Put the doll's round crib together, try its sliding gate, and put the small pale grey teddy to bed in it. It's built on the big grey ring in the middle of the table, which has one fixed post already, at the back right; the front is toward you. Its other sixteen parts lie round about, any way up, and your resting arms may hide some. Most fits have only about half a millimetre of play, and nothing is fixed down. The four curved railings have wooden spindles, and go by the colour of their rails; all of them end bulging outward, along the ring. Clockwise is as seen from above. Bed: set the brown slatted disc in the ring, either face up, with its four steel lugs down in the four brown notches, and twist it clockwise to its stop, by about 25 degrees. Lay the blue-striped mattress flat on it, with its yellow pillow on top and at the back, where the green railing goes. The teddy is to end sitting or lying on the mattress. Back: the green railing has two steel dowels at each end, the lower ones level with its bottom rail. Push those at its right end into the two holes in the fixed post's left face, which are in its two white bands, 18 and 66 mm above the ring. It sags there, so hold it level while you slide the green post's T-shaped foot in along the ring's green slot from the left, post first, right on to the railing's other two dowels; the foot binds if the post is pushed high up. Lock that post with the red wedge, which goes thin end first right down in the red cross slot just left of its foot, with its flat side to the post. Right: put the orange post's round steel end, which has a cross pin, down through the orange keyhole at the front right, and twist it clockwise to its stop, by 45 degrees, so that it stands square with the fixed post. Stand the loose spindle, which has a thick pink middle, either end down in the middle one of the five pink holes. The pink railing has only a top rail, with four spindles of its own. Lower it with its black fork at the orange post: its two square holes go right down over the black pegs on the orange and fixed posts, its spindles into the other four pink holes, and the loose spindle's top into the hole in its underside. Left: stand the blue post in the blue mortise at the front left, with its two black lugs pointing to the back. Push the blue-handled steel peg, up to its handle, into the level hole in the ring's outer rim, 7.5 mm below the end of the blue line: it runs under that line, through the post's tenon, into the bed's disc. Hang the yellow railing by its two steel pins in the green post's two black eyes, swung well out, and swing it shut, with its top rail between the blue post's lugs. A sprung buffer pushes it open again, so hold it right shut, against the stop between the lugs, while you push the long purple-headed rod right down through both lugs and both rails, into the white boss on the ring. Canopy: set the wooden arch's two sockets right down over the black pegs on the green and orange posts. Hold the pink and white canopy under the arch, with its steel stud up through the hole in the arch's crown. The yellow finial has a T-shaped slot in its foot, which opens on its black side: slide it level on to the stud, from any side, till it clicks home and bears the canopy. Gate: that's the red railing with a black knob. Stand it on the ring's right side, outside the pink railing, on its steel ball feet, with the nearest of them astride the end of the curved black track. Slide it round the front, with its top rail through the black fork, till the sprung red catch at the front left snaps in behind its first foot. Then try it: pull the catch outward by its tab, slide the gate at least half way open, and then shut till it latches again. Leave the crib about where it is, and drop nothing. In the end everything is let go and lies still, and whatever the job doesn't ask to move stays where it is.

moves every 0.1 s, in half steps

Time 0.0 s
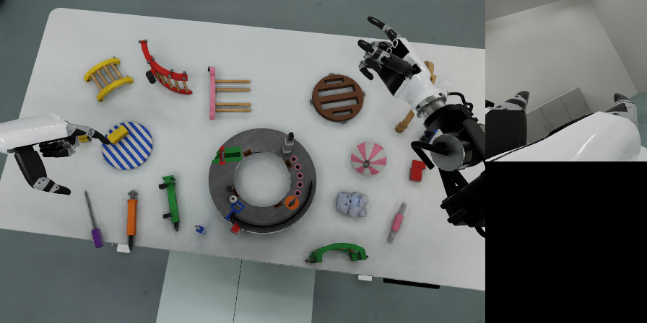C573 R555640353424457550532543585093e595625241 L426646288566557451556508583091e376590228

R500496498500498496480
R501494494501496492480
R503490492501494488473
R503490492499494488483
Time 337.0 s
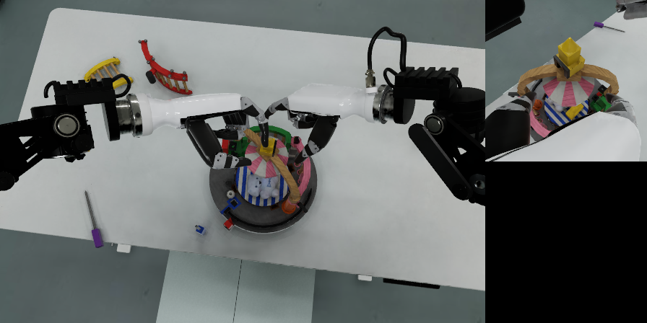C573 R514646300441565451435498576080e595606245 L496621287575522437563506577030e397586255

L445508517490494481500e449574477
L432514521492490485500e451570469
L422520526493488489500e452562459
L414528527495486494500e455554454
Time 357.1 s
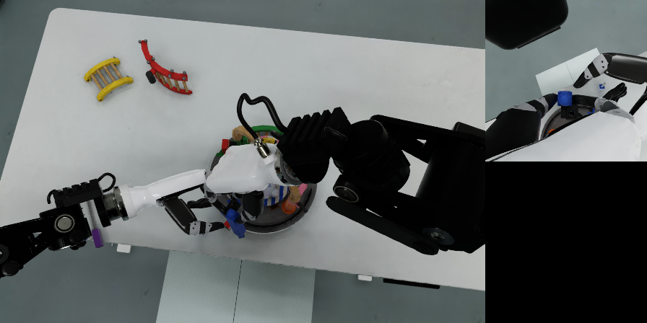C573 R492642267485581444414517548014e579577248 L486650269584503447553508584033e382620237

L509500493
L509500493
L509498493
L508498495
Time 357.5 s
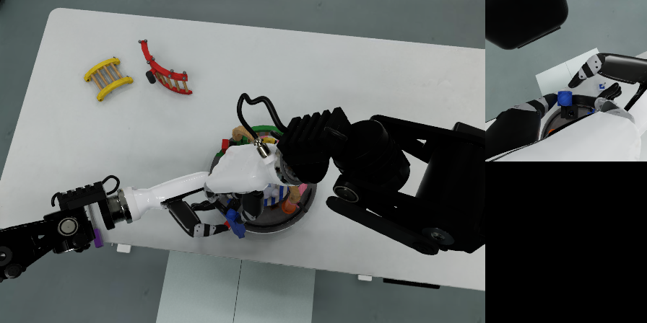C573 R492642267485581444414517548014e579577248 L488650268584503447553508584033e383621237

L508500495
L507500493
L509500493
L509500493
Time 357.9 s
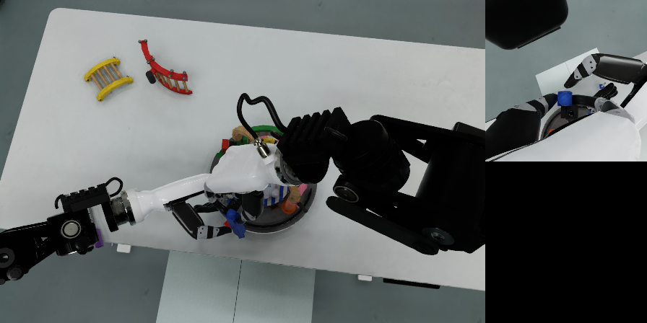C573 R492642267485581444414517548014e579577248 L489651267584503447553508584033e383621237

L507500493
L506498495
L506500495
L504500496500500500464
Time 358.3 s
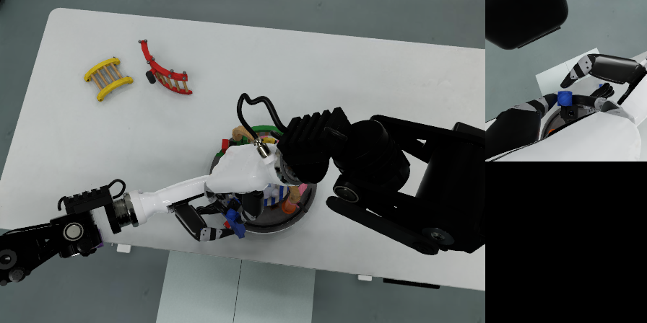C573 R492642267485581444414517548014e579577248 L490651266584503446553508584024e384622238

L502500498500500500464
L500500500500500500489
L500500500500500500489
L500500500500500500489
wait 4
R500500500500500500525
R500500500500500500525
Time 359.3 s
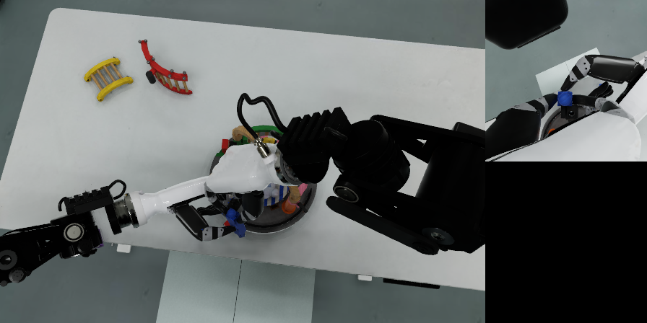C573 R492642267485581444414517548021e579577248 L490651266584503446553508584015e384622238

R500500500500500500517
R500500502500500498505
hold
hold
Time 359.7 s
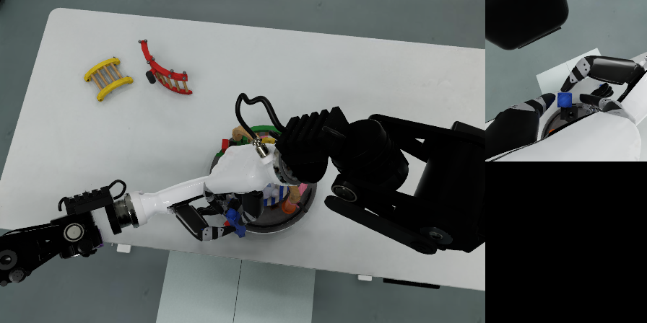C573 R492642267485581443414518548029e579577248 L490651266584503446553508584015e384622238

hold
R503480506
R505462512
R523434514514500497500
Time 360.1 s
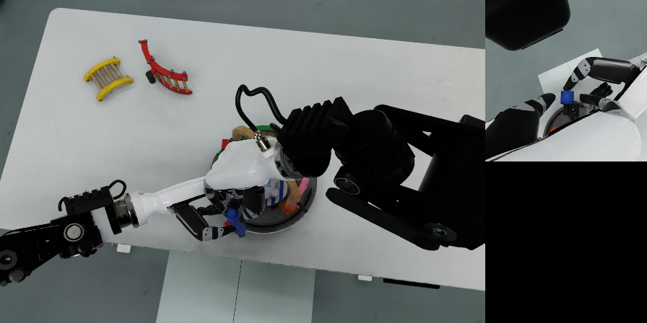C573 R493637268486582444414518547029e579575246 L490651266584503446553508584015e384622238

R546416514523502492500
R558406514529504489500e527432431
R562406514529504489500e525436423
R539442508519502492500
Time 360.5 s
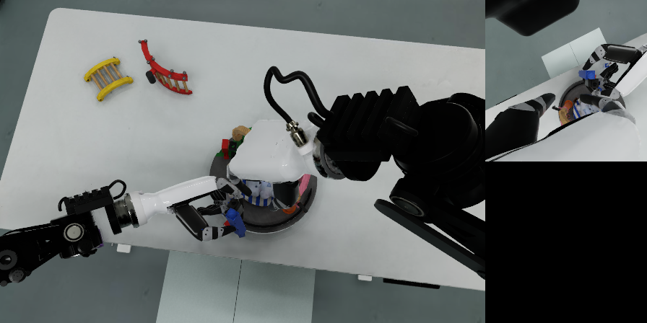C573 R503621270492591459416515551029e583564235 L490651266584503446553508584015e384622238

R513478505508502499500
hold
hold
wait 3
R505504508e500500500
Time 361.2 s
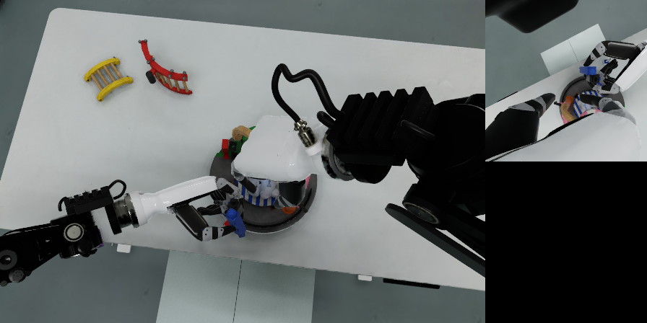C573 R504620270492592461416515552029e584563233 L490651266584503446553508584015e384622238

R516516523506504497500e502500498
R530532541512506495500e506500495
R547548554516506494500e509500491
R564560556517502492500e513500489
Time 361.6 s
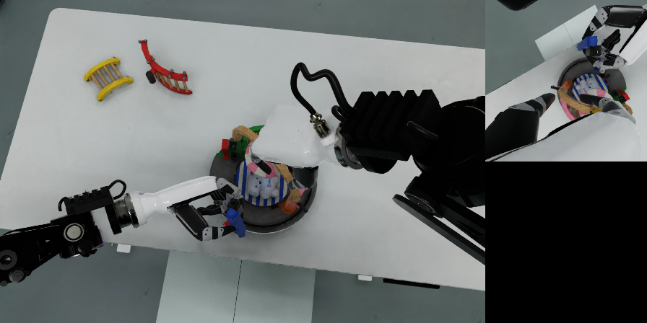C573 R511628280494595470418512556029e586563232 L490651266584503446553508584015e384622238

R582570554519500488500e517502486
R591576543519496486500e517502484
R597582525515490486500e519502484
R599584502509484487500e518502482
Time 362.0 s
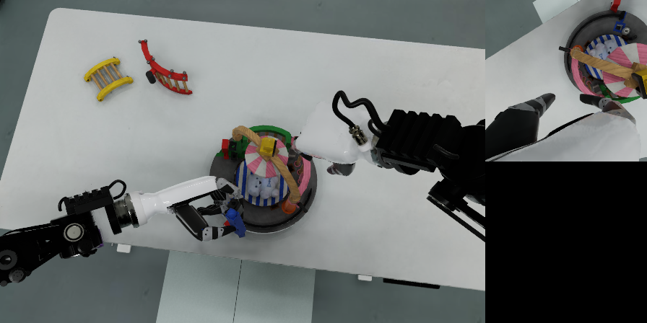C573 R527642288503598482417512554029e589564230 L490651266584503446553508584015e384622238

R597584482505482487500e518502482
R589578463501478488500e516502482
R577572446497476490500e517502484
R566562439493478495500e515502485
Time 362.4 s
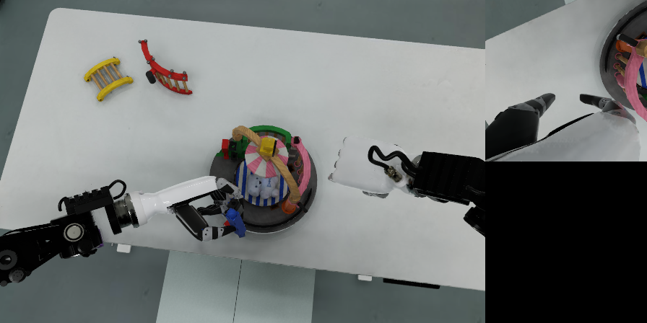C573 R548660280515598485410519539030e592564227 L490651266584503446553508584015e384622238

R552548439492482497500e511502489
R537534450492486499500e507502491
R519520468494490499500e506502495
R507508487e502502498
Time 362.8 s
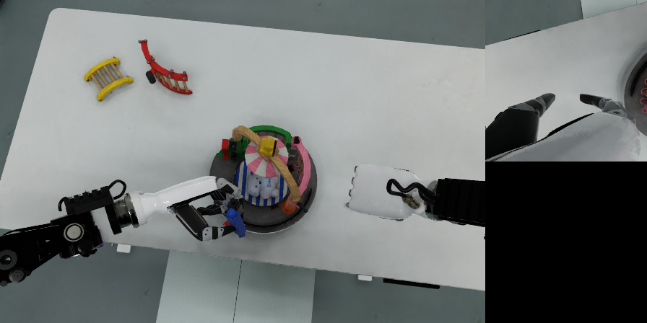C573 R555666271517597482407522530030e594565225 L490651266584503446553508584015e384622238

R500502496
hold
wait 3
L501508506500496502490e502504500
L502530518505486508490e504514498
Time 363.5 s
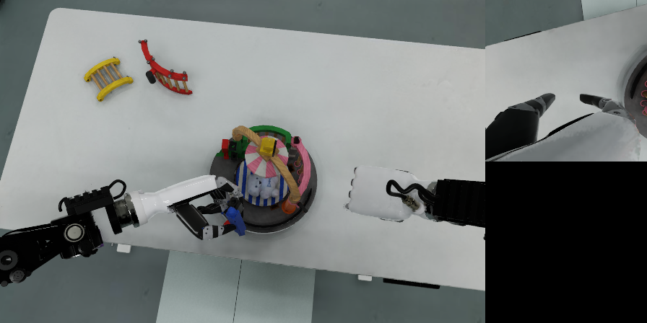C573 R554666271517597482407522529030e594565225 L490652267586506449550508586015e384623238

L503556534509476513490e510528495
L502570540512468515490e513540491
L499570546511462513490e517546486
L494562543509460511490e519546484
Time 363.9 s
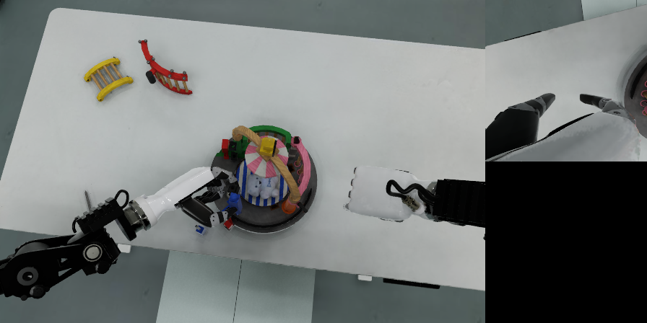C573 R554666271517597482407522529030e594565225 L490665276594519473527503596015e387630236

L489550535507462507490e516542482
L490534523504470504490e515534485
L493520511502480500490e509522489
L498508502500492498490e505510493
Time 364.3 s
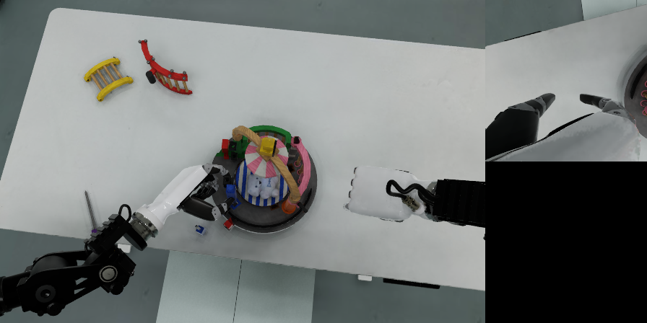C573 R554666271517597482407522529030e594565225 L489670280597522492509499600015e389635233

L502504498
hold
hold
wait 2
L500506500
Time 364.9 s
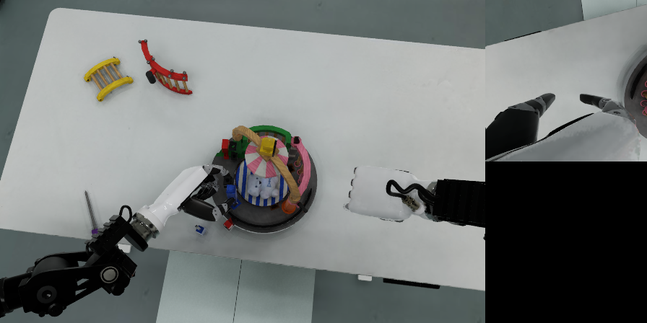C573 R554666271517597482407522529030e594565225 L489671280597522492508500600015e389636233

L500508500498502500490
L500510498
L500508500498500500490
L500508500e502514484
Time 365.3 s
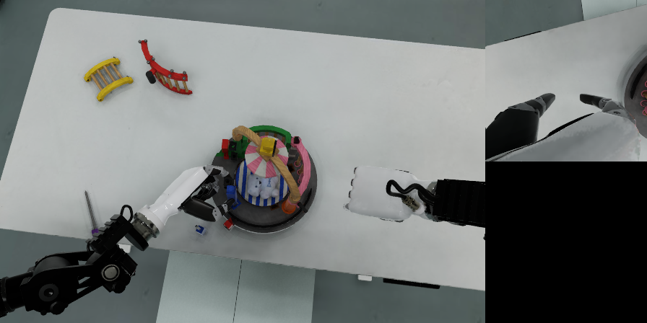C573 R554666271517597482407522529030e594565225 L489672280597522491509500600015e389637233

L500508500e504516482
L500510498
L500508498
L500508500
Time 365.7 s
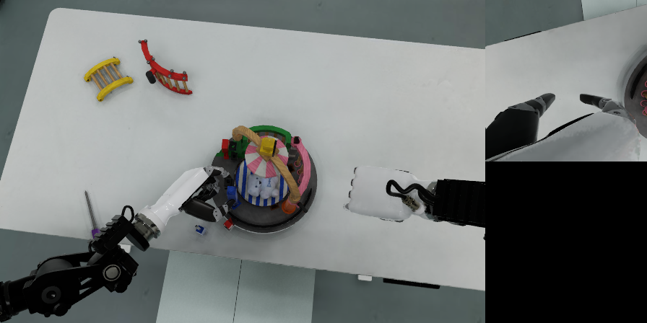C573 R554666271517597482407522529030e594565225 L489674280597522491509501600015e390639231

L498510500
L498512500
L498512500
L498510500e505512485
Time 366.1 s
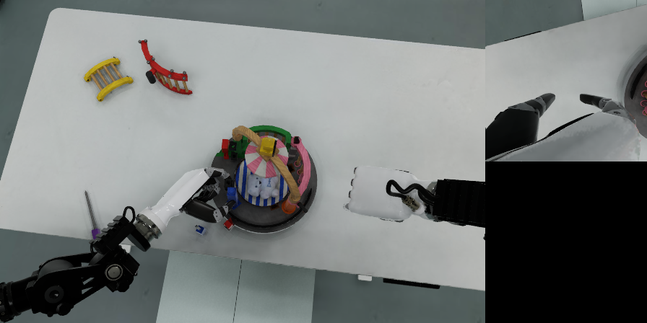C573 R554666271517597482407522529030e594565225 L489675280597522491509501600015e391639230

L498510500e505514485
L498512500
L498514500
L500500500500500500490
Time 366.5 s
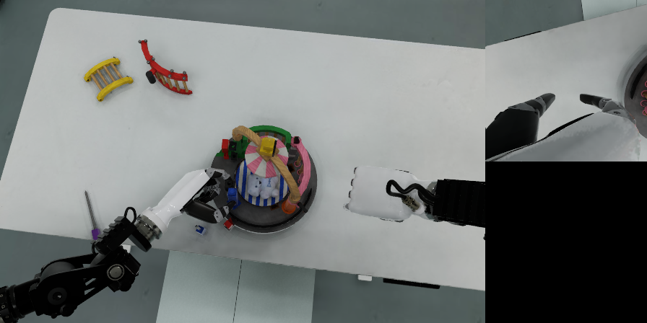C573 R554666271517597482407522529030e594565225 L489677280597521491509501600015e391641229

L500500500
hold
hold
hold
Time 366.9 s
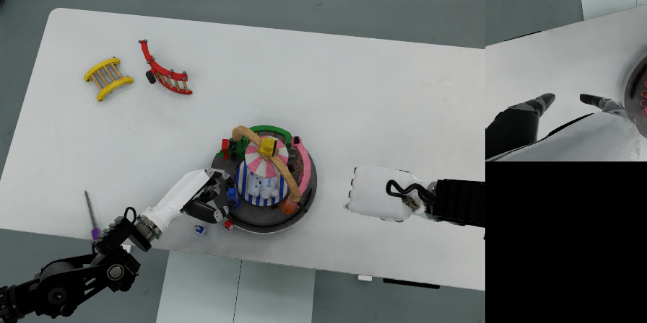C573 R554666271517597482407522529030e594565225 L489677280597521491509501600015e391641229

hold
L498504500
L496506502498500502490
L496506502
L498508502
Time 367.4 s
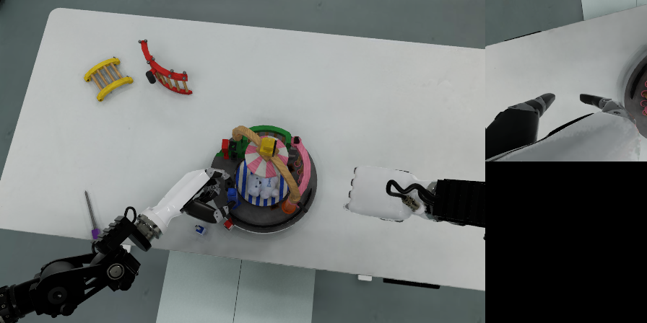C573 R554666271517597482407522529030e594565225 L489677280597521491510501600015e391641229

L498512502
L496514500
L500500500500500500490
hold
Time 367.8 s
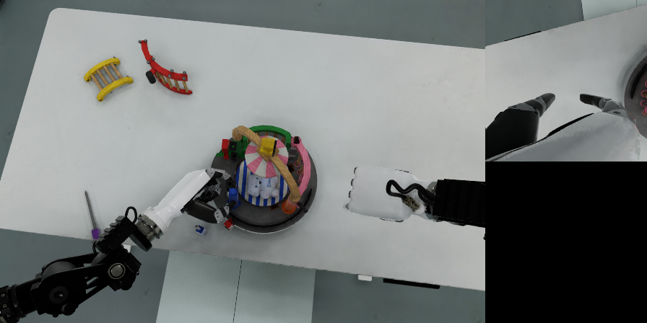C573 R554666271517597482407522529030e594565225 L490677280597521490510500600015e391641229

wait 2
L498502500
L494504501498498502490
L494508501
L496510500
L498512500
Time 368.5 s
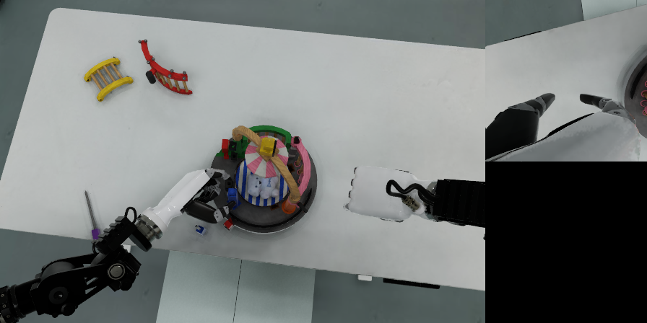C573 R554666271517597482407522529030e594565225 L489677280597521491509501600015e391641229

L498510500
L496510500
L500500500500500500490
hold
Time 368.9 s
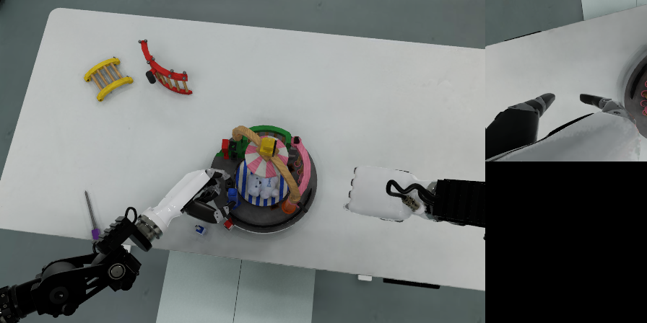C573 R554666271517597482407522529030e594565225 L490677280597521491509501600015e391642229

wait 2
L500500500500500500524
L500500500500500500524
L500500500500500500516
hold
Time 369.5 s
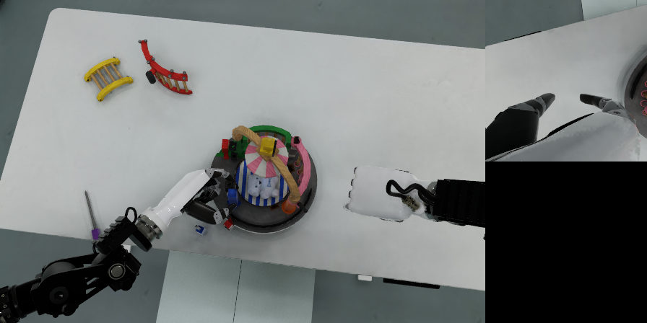C573 R554666271517597482407522529030e594565225 L489678280597521491509501600029e391641228

hold
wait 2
L488498501
L476496502
L470496503
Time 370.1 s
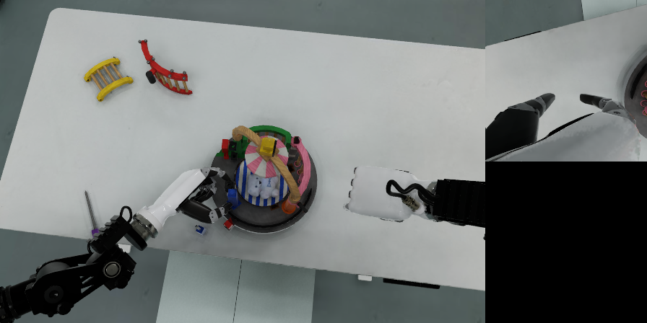C573 R554666271517597482407522529030e594565225 L487677281597521491509501600030e390640228

L482498500
L482494504498502500500
L478486506496502498500
L475484511496502498500
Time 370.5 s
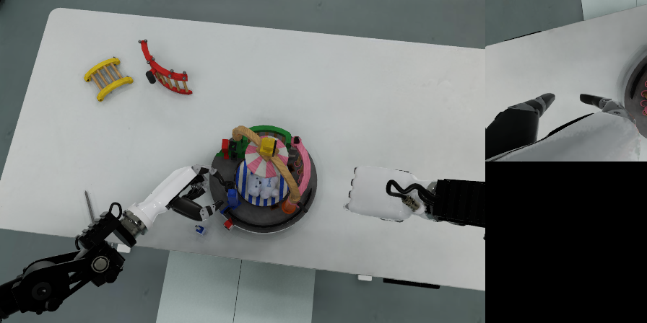C573 R554666271517597482407522529030e594565225 L483675282597520489510503599030e387637227

L475484511496504496500
L475486511496504498500
L483494508
L468470523487506495500
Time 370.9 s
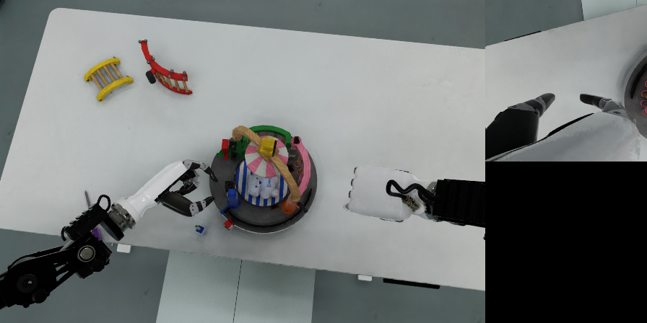C573 R554666271517597482407522529030e594565225 L478672283598517485513508599030e384632228

L448446539477514486500
L429436553477514488500
L429438553475514490500
L431434553477514488500
